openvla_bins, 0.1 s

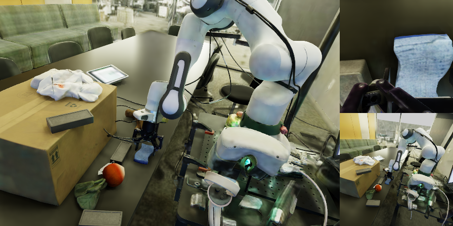R -117 187 942, -23 95 20, 95 26 -16, 83. Camera 678, 15 -84 -52

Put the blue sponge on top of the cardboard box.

128 128 128 128 128 128 220
